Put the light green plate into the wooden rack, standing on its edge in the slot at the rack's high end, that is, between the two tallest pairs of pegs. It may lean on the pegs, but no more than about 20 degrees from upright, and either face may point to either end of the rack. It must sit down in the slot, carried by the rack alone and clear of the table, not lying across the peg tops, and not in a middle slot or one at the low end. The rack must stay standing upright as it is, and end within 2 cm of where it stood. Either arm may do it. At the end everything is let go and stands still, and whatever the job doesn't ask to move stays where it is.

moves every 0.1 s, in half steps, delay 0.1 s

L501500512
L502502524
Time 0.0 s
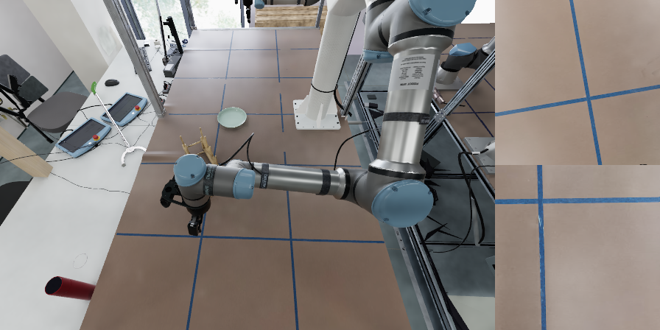C554 R500708753506600503503497600088 L458688329490600500519502598088

L503502536
L504504544
L504504546
L504504542
L504504544
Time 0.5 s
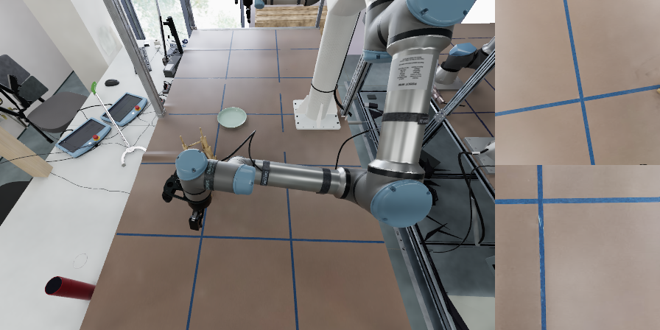C554 R500708753506600503503497600088 L459689335490600500519502598088

L504504544
L504504546
L504504548
L504504550
L504506550
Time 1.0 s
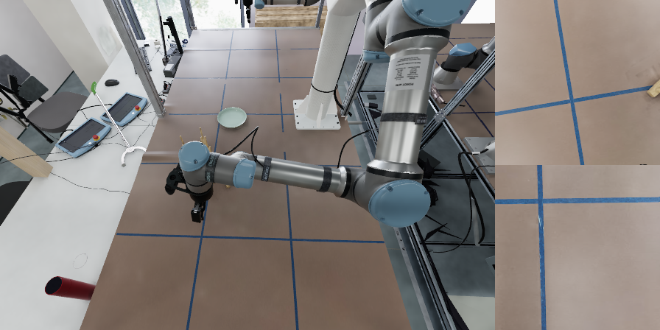C554 R500708753506600503503497600088 L459689342490600500519502598088

L504506550498500500500
L506506548
L506504548
L506504548
L504504550
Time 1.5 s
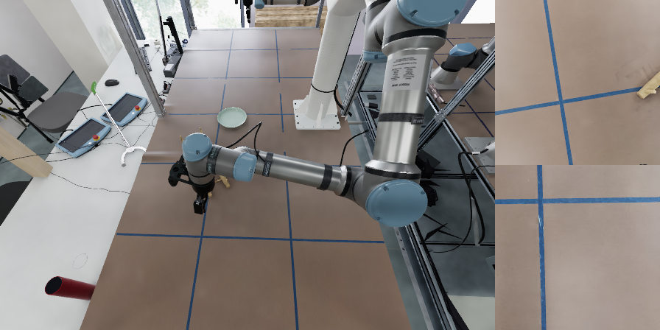C554 R500708753506600503503497600088 L460690349490600499519503598088

L504506550498500500500
L504506550
L504506550
L504506550
L504506548498500500500
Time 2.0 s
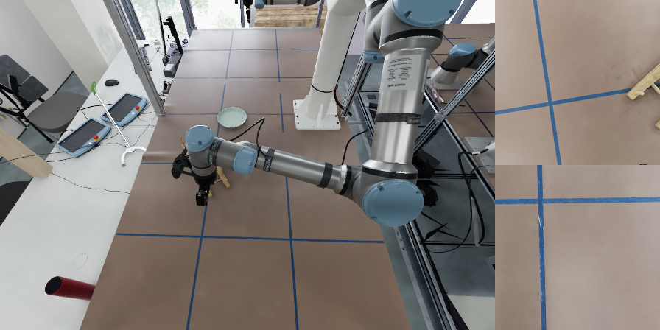C554 R500708753506600503503497600088 L461691356490600498519504598088

L504506548
L504506548496500500500
L504506550
L505504552
L505504552
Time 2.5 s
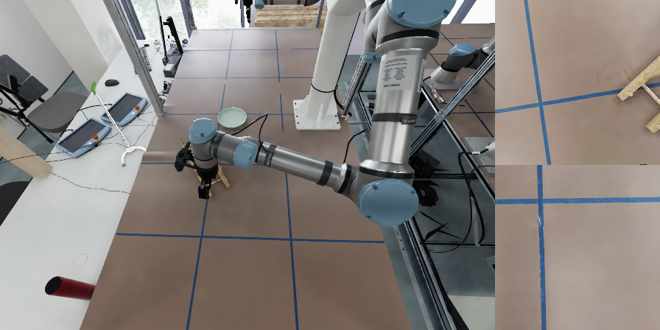C554 R500708753506600503503497600088 L461692363490599497519505598088

L503504552
L503504552498500500500
L502504550
L502506550496500500494
L504506550496502500494
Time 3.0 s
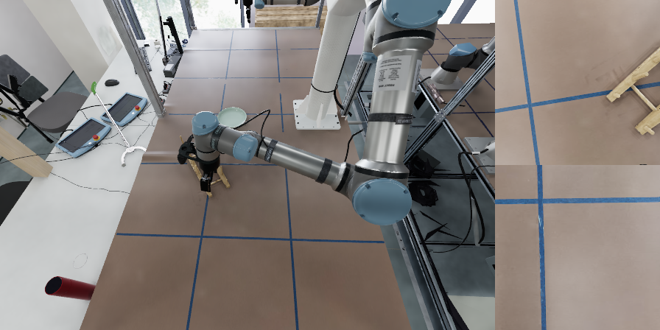C554 R500708753506600503503497600088 L462692370490599496519506598088

L504506550496502500494
L504506550
L503506552
L503506552498500500500
L503506552
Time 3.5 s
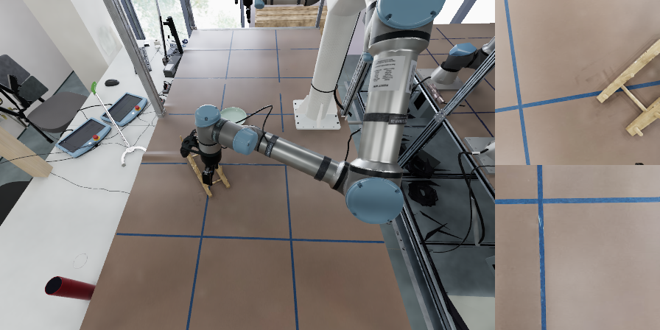C554 R500708753506600503503497600088 L463694378490599494519508598082

L502506550
L504506550496500500495
L504506550496500500495
L504506550496500500495
L504506550
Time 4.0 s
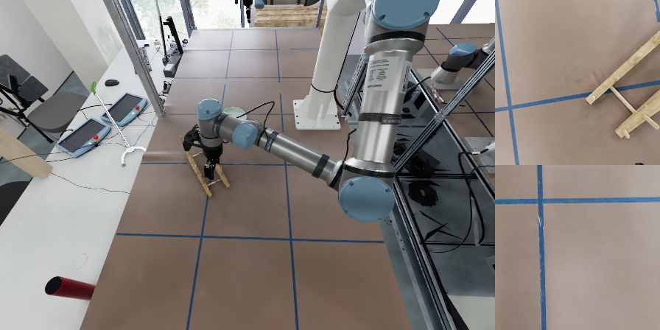C554 R500708753506600503503497600088 L463695385490599493519509598079

L505506552
L503506552498500498500
L503506552
L502506550498500500500
L504506550496500500500
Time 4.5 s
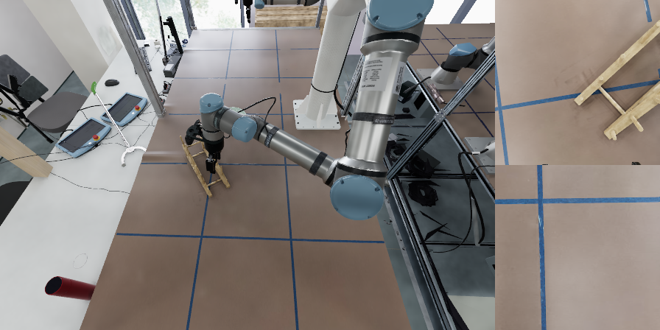C554 R500708753506600503503497600088 L464696392491599492519510598077

L504506550
L504506550
L504506550
L505506552498500500500
L505506552
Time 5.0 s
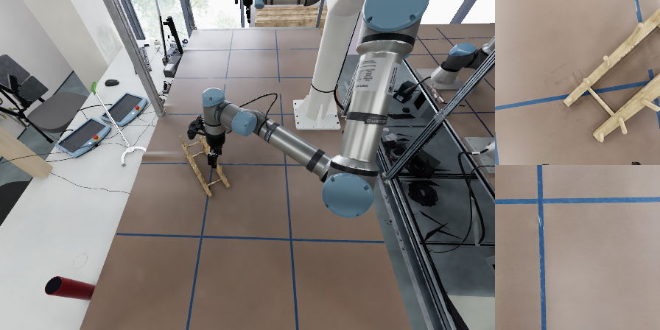C554 R500708753506600503503497600088 L464697399490599490519512598077

L505506552496500500500
L504506550
L502506550496502500491
L502506550498502500491
L502508550498502500491
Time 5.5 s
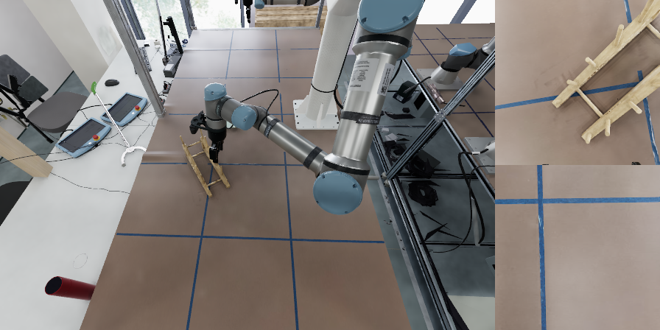C554 R500708753506600503503497600088 L465698406490599488519513597077

L504508550
L505508552498500500500
L505508552
L505508552496500500500
L504506550
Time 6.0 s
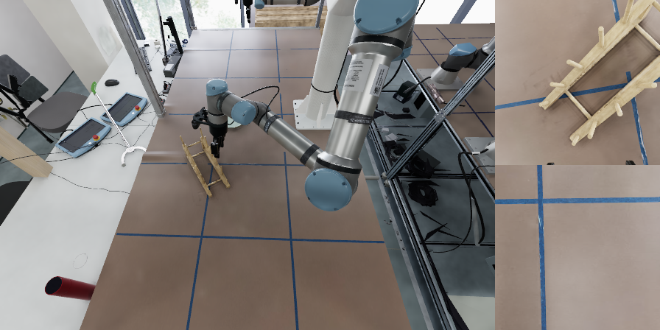C554 R500708753506600503503497600088 L466699414490599487519514597068

L504506550496500500495
L504506550498500500495
L504508550498500500495
L504508550
L504508550498500500500
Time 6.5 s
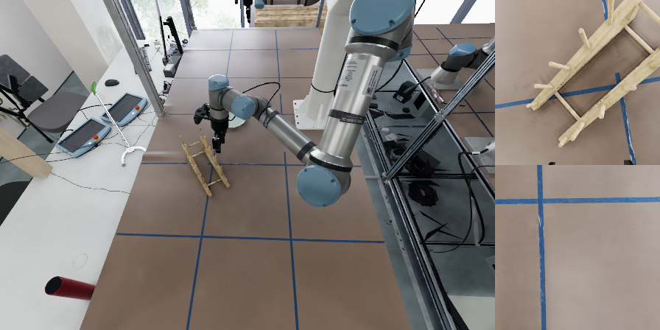C554 R500708753506600503503497600088 L466700421490599486519516597063

L504508550
L504508550496500500500
L504508548
L504510548496500498495
L504510548496500498495
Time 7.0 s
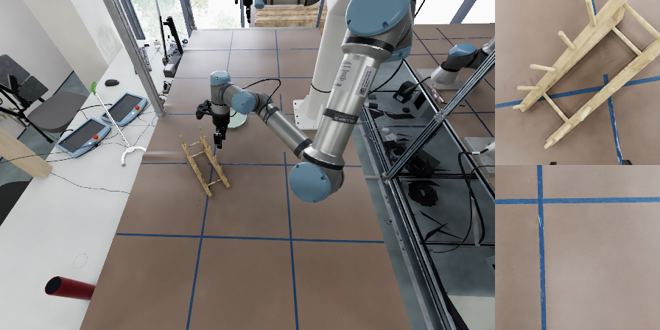C554 R500708753506600503503497600088 L467701428490598484519517597063

L504510550496500498495
L504510550
L504510550
L504510550
L504510550
